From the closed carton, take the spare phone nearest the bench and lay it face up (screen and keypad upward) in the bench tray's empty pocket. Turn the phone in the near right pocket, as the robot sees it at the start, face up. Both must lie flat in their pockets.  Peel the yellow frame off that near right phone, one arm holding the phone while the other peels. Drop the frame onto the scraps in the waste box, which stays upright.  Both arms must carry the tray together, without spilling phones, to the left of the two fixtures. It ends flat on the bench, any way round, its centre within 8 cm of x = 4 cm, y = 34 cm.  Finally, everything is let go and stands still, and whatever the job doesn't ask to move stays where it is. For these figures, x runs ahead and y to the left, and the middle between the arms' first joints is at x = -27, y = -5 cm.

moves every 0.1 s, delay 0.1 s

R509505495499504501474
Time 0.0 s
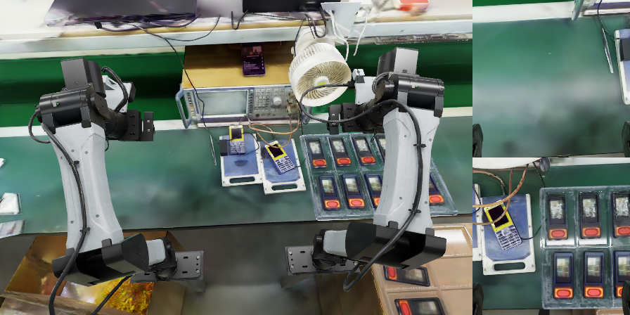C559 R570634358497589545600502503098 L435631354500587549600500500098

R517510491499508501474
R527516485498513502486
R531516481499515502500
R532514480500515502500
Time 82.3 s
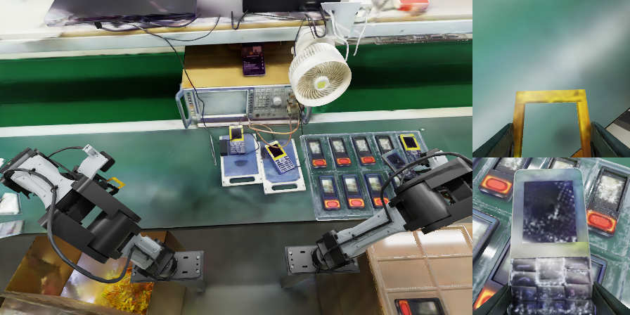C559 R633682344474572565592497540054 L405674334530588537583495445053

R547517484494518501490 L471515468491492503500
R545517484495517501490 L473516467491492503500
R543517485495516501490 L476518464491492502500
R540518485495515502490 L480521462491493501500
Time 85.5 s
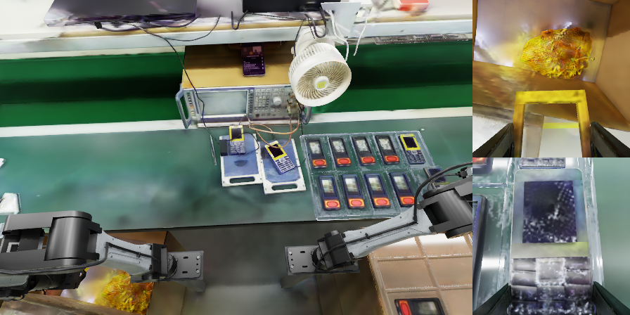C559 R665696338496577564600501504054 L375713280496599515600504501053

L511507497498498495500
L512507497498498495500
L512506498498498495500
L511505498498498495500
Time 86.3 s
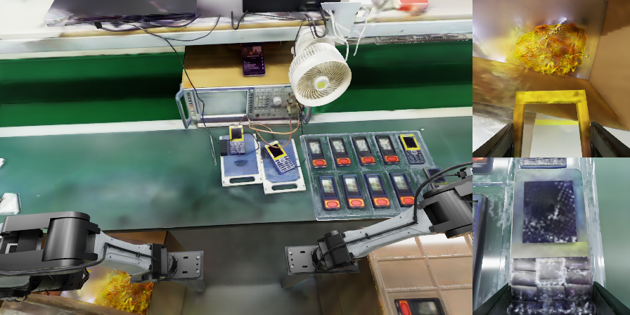C559 R665697338496577564600501504054 L377715279499599513600500504053

hold
hold
hold
hold
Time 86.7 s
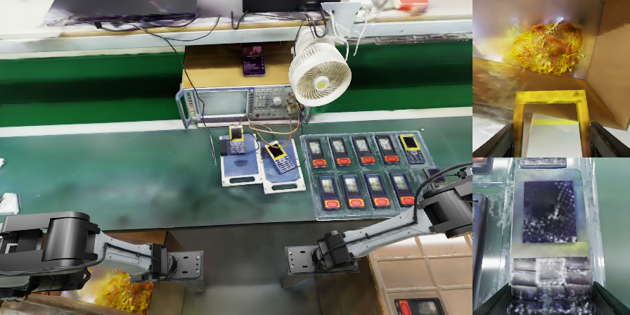C559 R665697338496577564600501504054 L378715279501599513600499504053

hold
L498499500
hold
L498499500
L498499500
R499504500 L498510500
R498508499 L497521499
R498512499 L497535498499500501500
R499513500 L499545498
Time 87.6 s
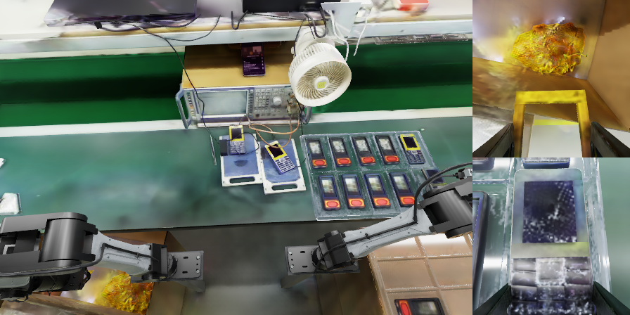C559 R664698338495577564600502505054 L377718279501599513600499504053

R501513500500501499490 L498547498498500502500
R502511500 L494546496497500503500
R503510500 L491546496497500504500
R503509500 L491545495497500504500
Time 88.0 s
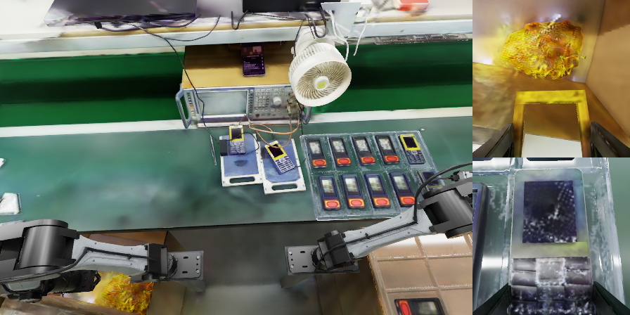C559 R663701337496577564600502505054 L378732278503599512600496504053

R502510500 L493546496497500504500
R502511500 L493545496497500504500
R502510500 L492542496497500504500
R502509500 L492530497497500504500
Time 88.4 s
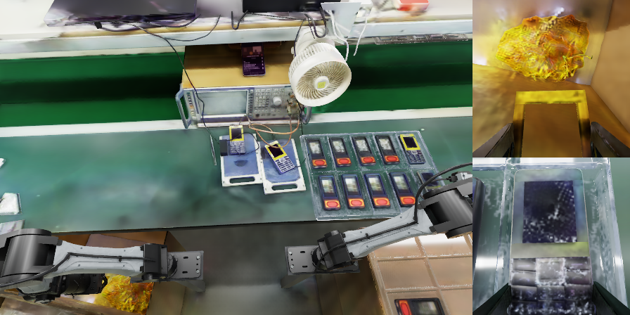C559 R663703337496577564600501505054 L379747277504599510600496504053

R501508500 L489524497497500505500
R501507500 L489520497498500505500
R501507500 L492521498498500504500
R501506500 L496520499
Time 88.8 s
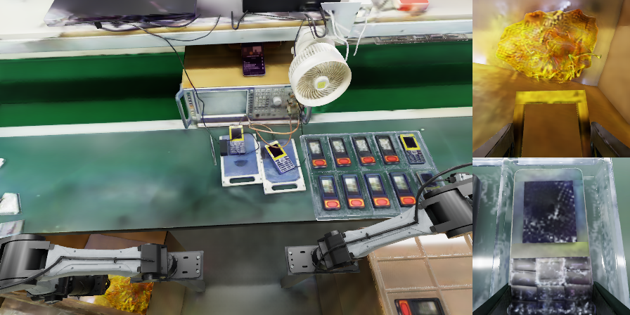C559 R663705337496577564600501505054 L377755276501600508600498504053

R501506500 L498517499
R501506500 L497514499
R501506500 L497513499
R501506500 L498512499
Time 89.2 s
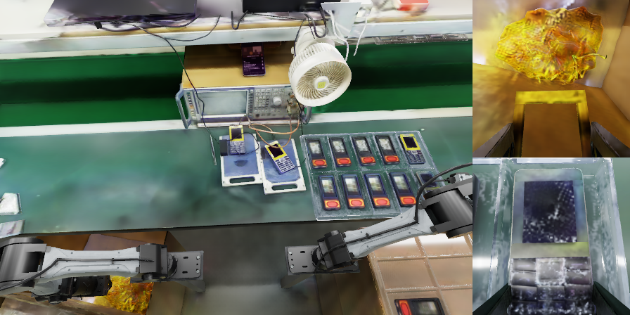C559 R664705338497577564600501505054 L376759276500600508600499504053

R501506500 L500512500
R500505500 L501512500
R500502500 L501509500
R501502499 L501506500
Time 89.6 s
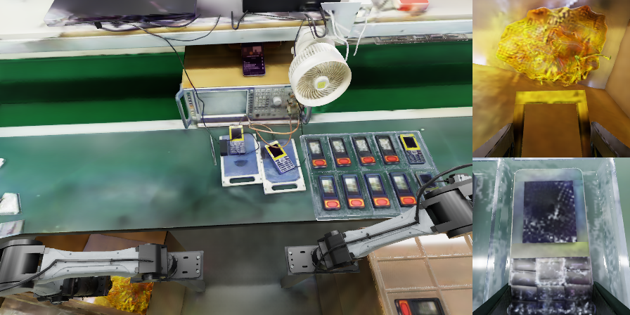C559 R664706338496577564600501504054 L376762276500600508600500504053

R501502499 L501504500
L502503500
L502503500
L502503500
L503503500
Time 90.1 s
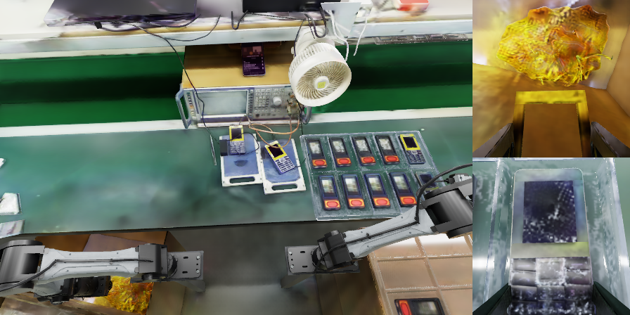C559 R664706338496576564600501504054 L375763276499600507600500504053

L503503500
L503502500
L502501500
L502500501
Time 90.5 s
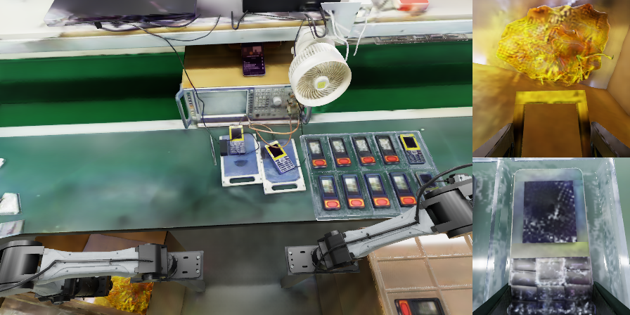C559 R664706338496576564600502504054 L375763276499600507600501504053

L502500501
L502500501
hold
hold
hold
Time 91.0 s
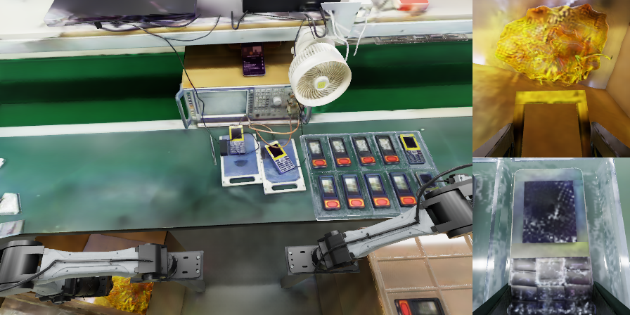C559 R664706338496576565600502504054 L376764276500600507600500504053

R500501499499500500514 L500500500499500500514
R500501499499500500505 L500500500499500500509
hold
R498498500
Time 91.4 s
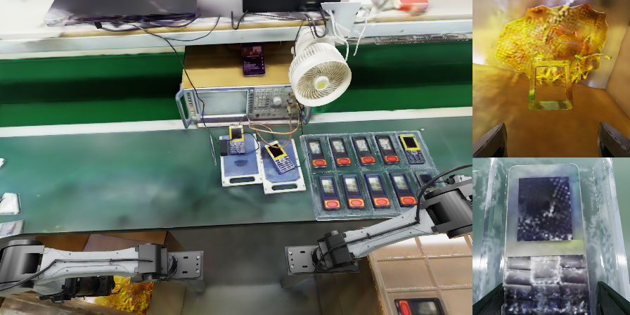C559 R665707337497577564600501503060 L376764276500600507600500504063

R496498500
R497498500
R497498500
R497494500 L500487500501500500500
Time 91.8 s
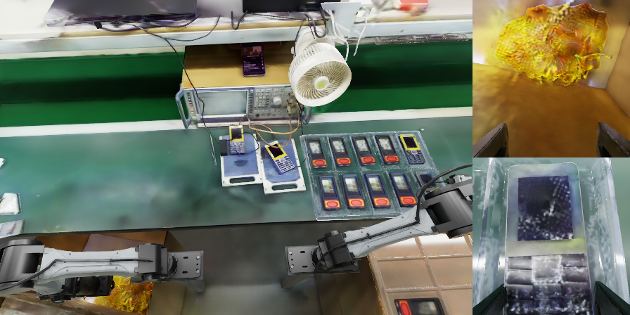C559 R665707337498577564600500503059 L376764276500600506600500504062

R497490500 L501475501
R498485500 L500460501503500500500
R499481501 L494449501504500502500
R501477502 L492445502505500502500
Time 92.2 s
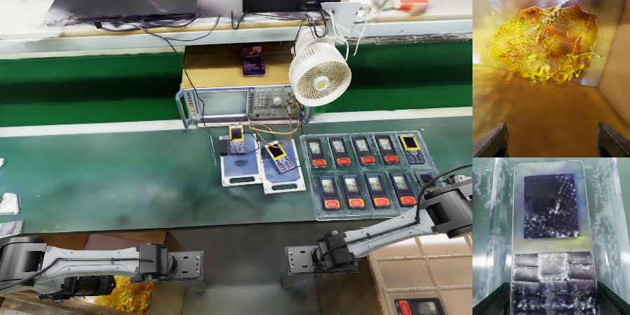C559 R663707337495578563600503503059 L378758276501600507600498504062

R502476502502499497500 L498457503505501500500
R504473506502500496500 L504459504505501498500
R505470509503500495500 L508458504506501497500
R507466512503500495500 L507451505506501498500
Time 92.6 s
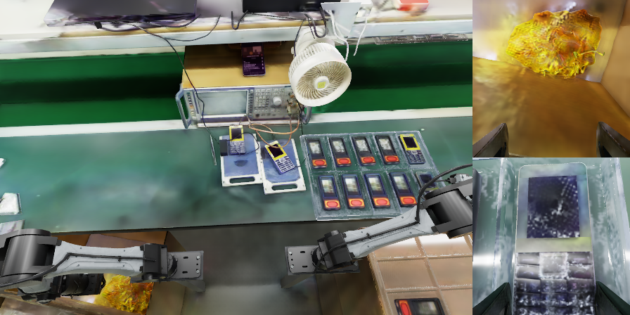C559 R663706337493578562600506503058 L376745276499600508600501504062

R507466513503499494500 L504457504506501499500
R509464519503499494500 L505457504506501499500
R510465524504499494500 L507456504506501498500
R511464527504500494500 L505450504506501499500
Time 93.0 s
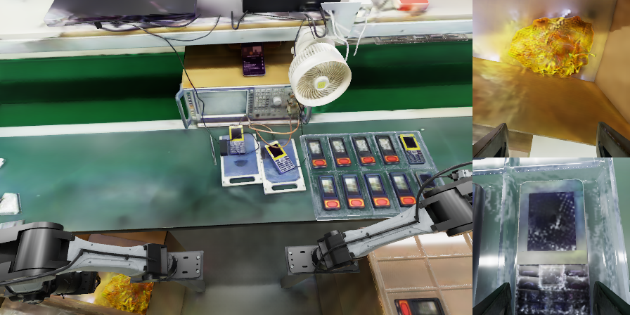C559 R663702339493578562600507503058 L377733277500599511600500504062

R510469524504500494500 L500455504506501501500
R508474524504500495500 L499454504506501501500
R509476525504500495500 L502453505506501500500
R511477529504500495500 L503448505506501500500
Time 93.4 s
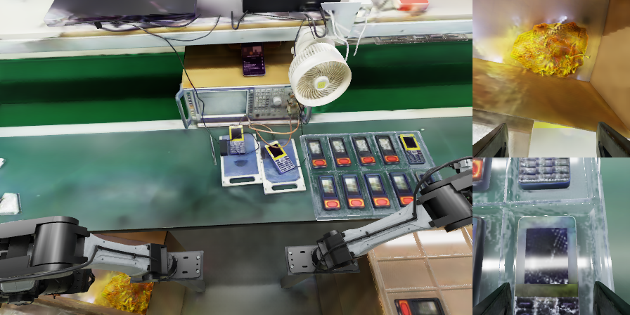C559 R665698346493578563600506504058 L377721277500599514600499504062

R510480525503500495500 L501454504506501501500
R510487527503500496500 L504454508506501500500
R511493528503501498500 L509454511507501499500
R512495531503501498500 L510450514507501500500
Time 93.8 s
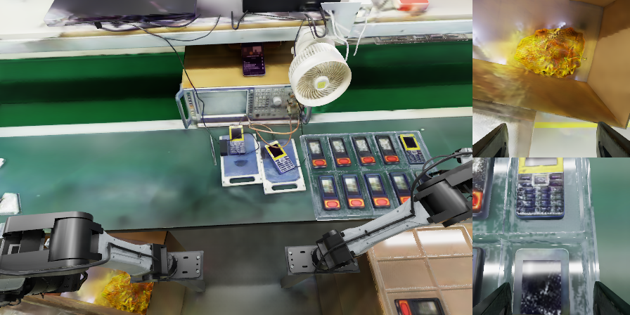C559 R666694353495577563600504504058 L377709278500599517600499505062

R513495535503500497500 L513450520507501501500
R513493536504500496500 L516453527507501501500
R513492535504500496500 L519458530507501500500
R512492531504501496500 L521463534507500499500
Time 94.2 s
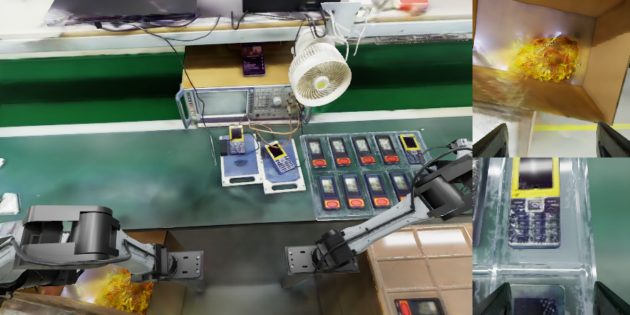C559 R667696362493577563600505504058 L381697283499598520600500503062

R513492528504501496500 L522467536507498500500
R513492527504501496500 L524469539507498500500
R513492521504501495500 L520476530506497500500
R510492517504500496500 L523480529506497499500
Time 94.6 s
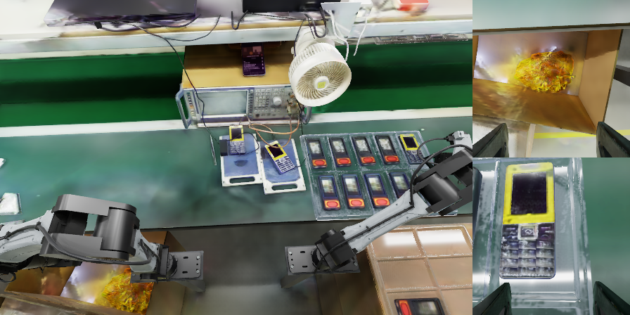C559 R668697369493577563600506503058 L386689294499597524600501501062

R509491514504500496500 L524483531506497498500
R510491514504500495500 L527480538507498499500
R508491513504499496500 L522481532507497500500
R507491512504499495500 L522481531507496500500
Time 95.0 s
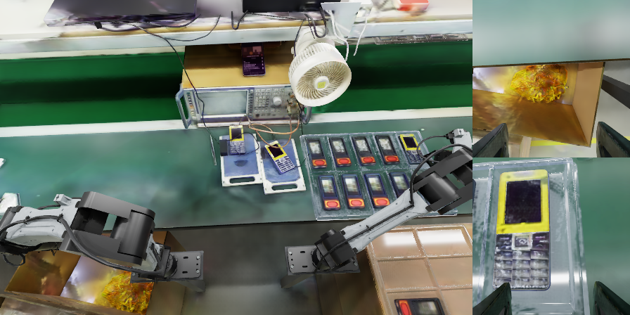C559 R669697371494577564600506502058 L392685304500596526600501500062

R506491511504499495500 L523482532506496499500
R505491509503499496500 L526480537506497499500
R505491509503499496500 L521482530506496499500
R505491509504499496500 L521482528507495499500
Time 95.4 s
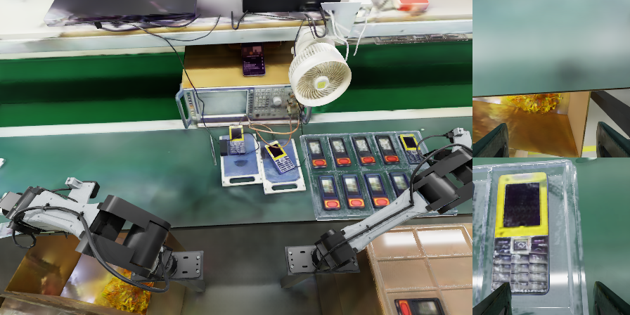C559 R669697372494577564600506502058 L399681314500596529600500499062

R505491508503499496500 L522481530507495499500
R505493506503499497500 L526479535507496500500
R503493504503499498500 L520481529506496500500
R502495503 L520481526507495500500
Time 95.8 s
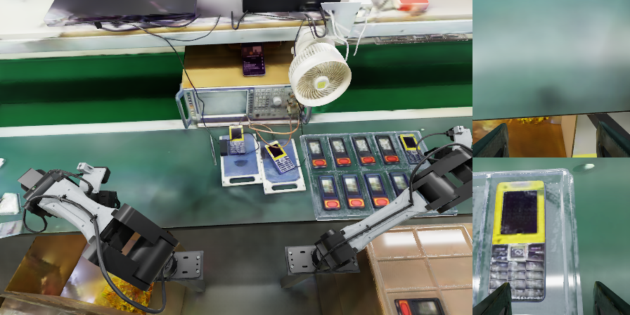C559 R670695373496576565600503503058 L406677323501595532600499499062

R500498501 L521480527507495501500
L526477532508496502500
L517480524507496503500
L516481522507494503500
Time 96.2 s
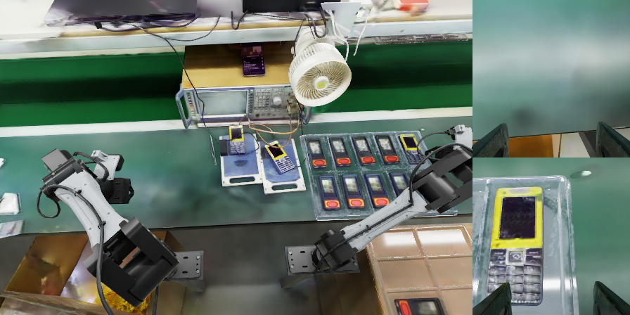C559 R671695374496575566600502504058 L416675331504594534600496498062

L518481522508494504500
L527479527509496505500
L517481520509495504500
L518485517508493503500
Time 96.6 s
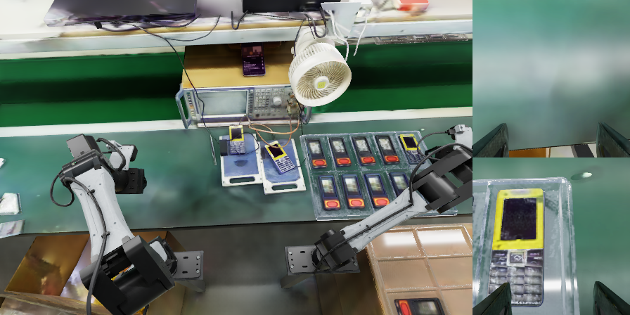C559 R671694374496575566600503504058 L425672338504593536600497498062

L521486517508493503500
L533486520509496503500
L522488516508495502500
L520489514508493502500
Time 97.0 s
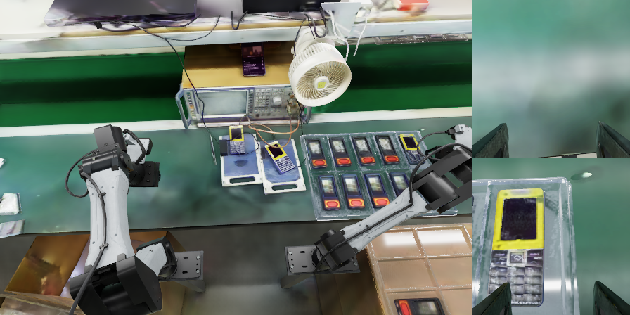C559 R671694374496575566600503504058 L435671342503592538600498497062

L524490514508492502500
L535490515509495502500
L526489513510494501500
L524489514510492501500
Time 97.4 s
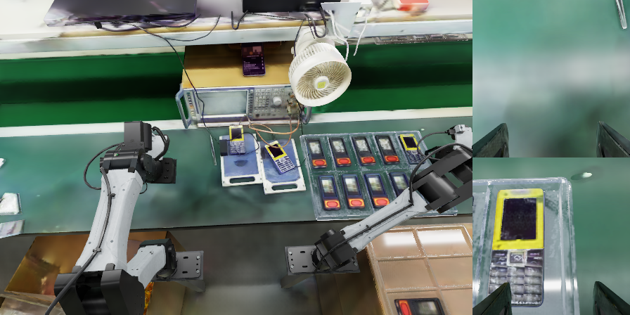C559 R671694374496575566600503504058 L447671344503592539600499496062

L526489514511492501500
L535489515511494500500
L526490515510493500500
L526491515510492500500
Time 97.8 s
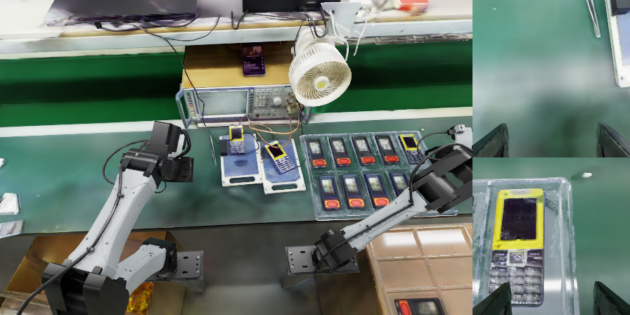C559 R671694374496575566600502504058 L458670346501591542600500496062

L530489516510492499500
L538487516511494499500
L529485517511493498500
L530482518513493497500
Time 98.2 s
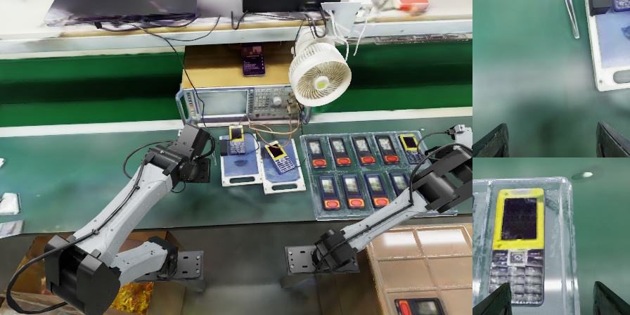C559 R670695374495575566600503504058 L469673346499591543600503497062

L534482517513493497500
L542483516513494497500
L534484516512495496500
L533484515512494496500
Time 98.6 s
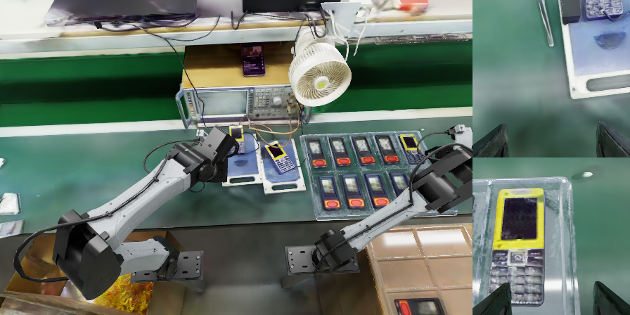C559 R670695374495575566600503504058 L481673348498589546600504497062

L536483513512494496500
L545484512512495496500
L536485512511495495500
L534486512511494495500
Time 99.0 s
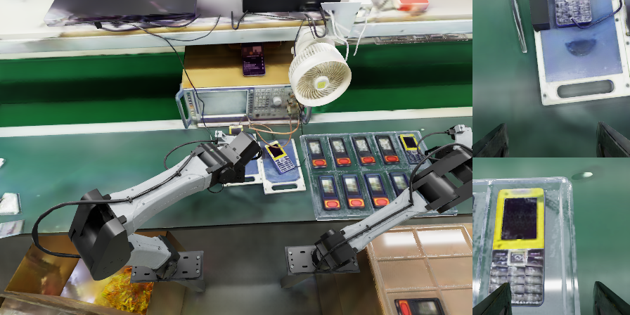C559 R670695374495575566600503504058 L492674348497587549600504498062

L536485511511495496500
L545486510511496496500
L537487509510496496500
L536487510510496496500
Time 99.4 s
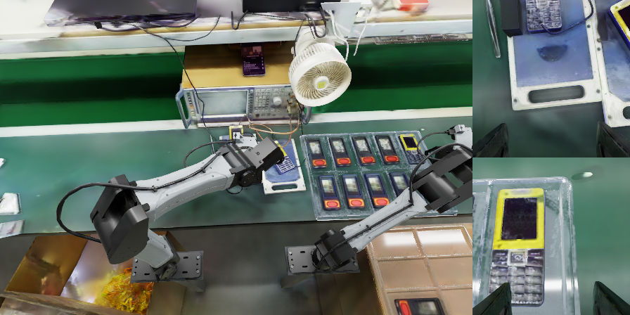C559 R670695374495575566600503504058 L504675349497585553600505499062

L537486510510496496500
L545487508510496496500
L536489507509497497500
L533490506508497497500
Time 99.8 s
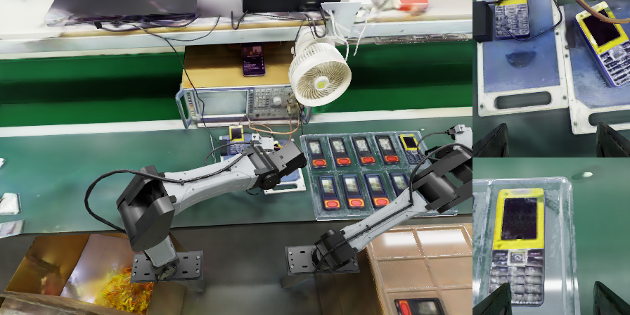C559 R670695374495575566600503504058 L517675349498583556600503500062

L534489507508496498500
L541489507509497498500
L535490505508497498500
L531492504507497499500
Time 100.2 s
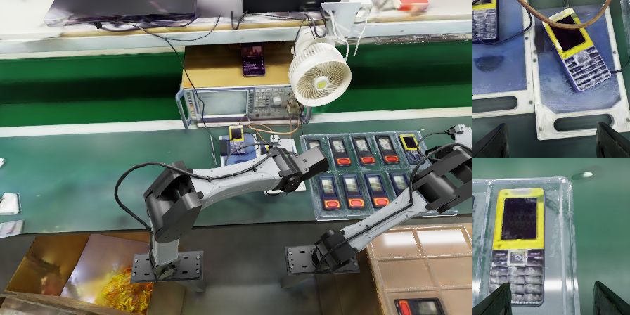C559 R670694374495575566600503504058 L530676350498580559600502501062

L532492506507497499500
L540492507508497499500
L531493505507498500500
L529498506506498500500
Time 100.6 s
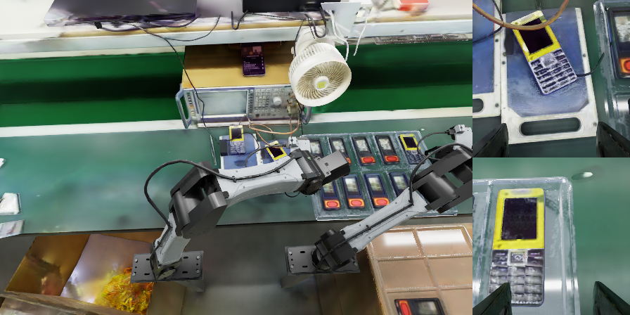C559 R670695374495575566600503504058 L542678350499579562600501501062

L528500509506498500500
L536502513506498500500
L526501510506498500500
L524504510505499501500
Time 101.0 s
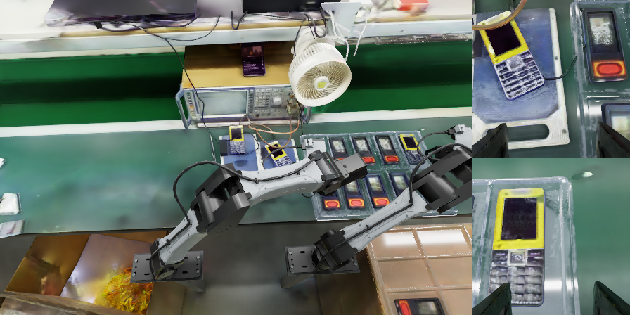C559 R670695374495575566600503504058 L553681352499578563600500502062

L520505510504499501500
L525504513505499500500
L520505511504499501500
L512506509504499502500
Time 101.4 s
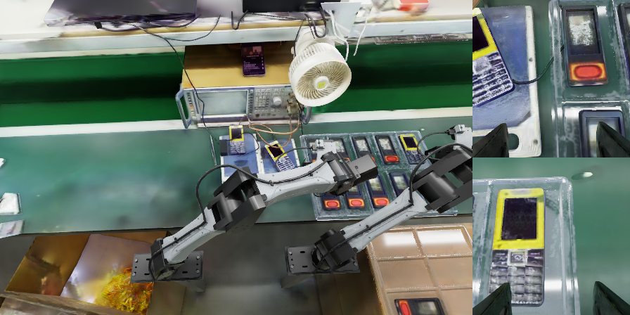C559 R670695374495575566600503504058 L562686354499577564600500502062

L507504507504499501500
L505503506504499501500
L506501507505499500500
L507500507505499500500
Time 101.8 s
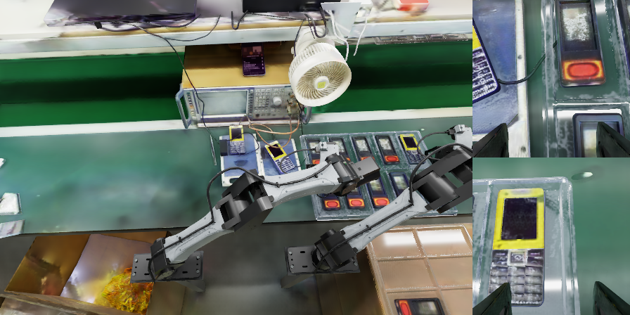C559 R670695374495575566600503504058 L564690355497578563600502502062

L505498506505499500500
L504497506505499499500
L502498505504499499500
L501499506504499499500
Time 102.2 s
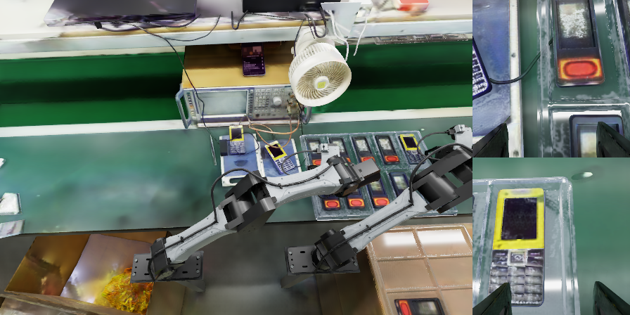C559 R670695374495575566600503504058 L565692356497577563600502502062

L501499505504499499500
L501498505504499500500
L501495506504499499500
L502494506505499499500
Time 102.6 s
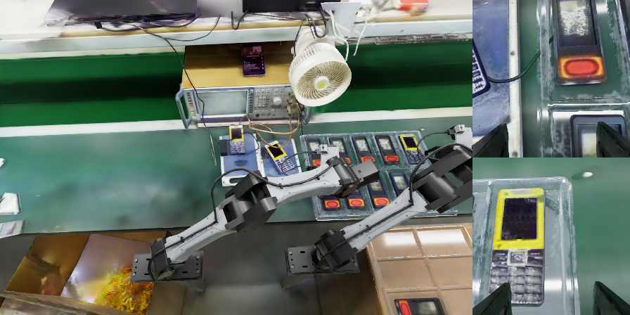C559 R670695374495575566600503504058 L565694355497577563600502502062

L502494506505499499500
L501494505504499499500
L501495505504499500500
L501497503
L501497502
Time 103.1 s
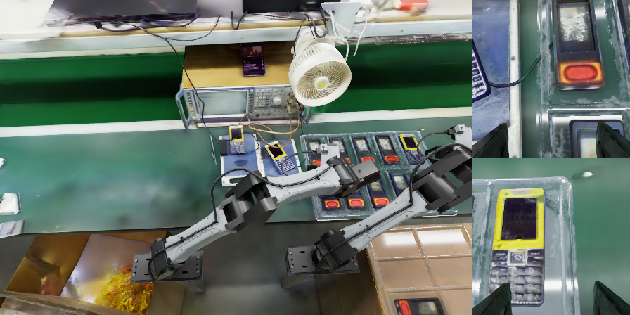C559 R670695374495575566600503504058 L565693356497576565600502503062

L502498501
L502498500
hold
hold
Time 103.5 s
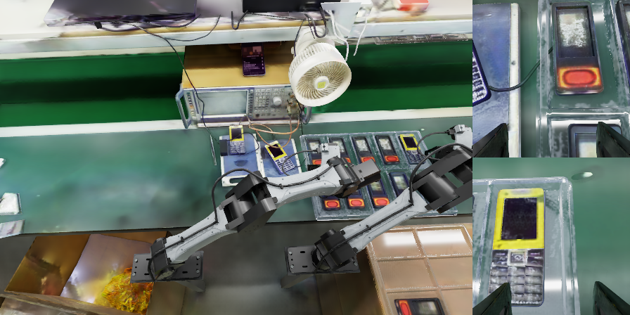C559 R670695374495575566600503504058 L566692357496574567600502503062

hold
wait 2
R502504501499500500467 L498505499499500500464
R505507501500500500467 L497509499499500500464
R509514501499500500483 L494518497499500500481
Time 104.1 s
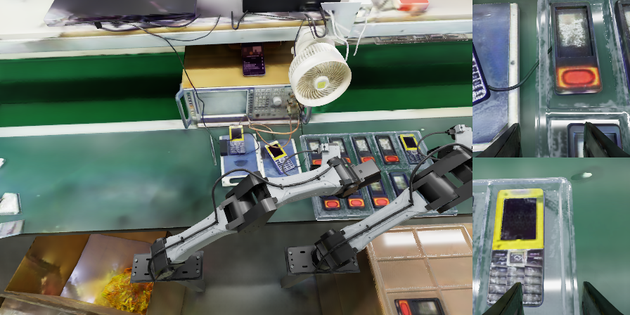C559 R671694375496575566600502504034 L566693357497574567600502503036

R510520500 L493523497
R507517500 L496513497
R505515499 L502502499501500495500
R506511499 L505497500501500493500
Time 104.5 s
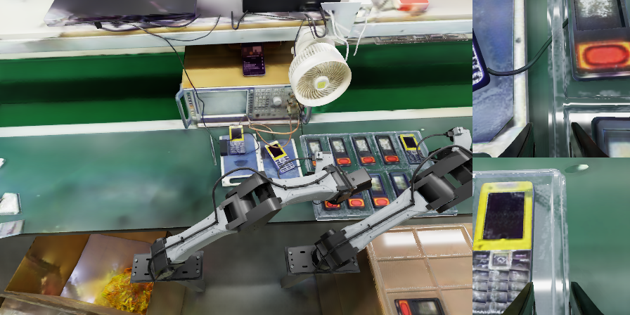C559 R673700376495575566600503504026 L562703356492575565600507504026

R506507499 L503495499501500494500
R505507499 L502494499501500495500
R503508498 L503491500501500495500
R503509498 L503491500501500495500
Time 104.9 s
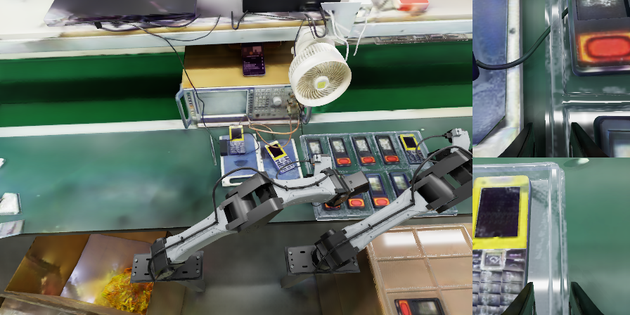C559 R674702376494575566600504505026 L563706355493575566600506504026

R503510498 L502493500501500496500
R503513498 L502494500500500496500
R501516497 L502495500500500497500
R500518496 L501497500500500497500
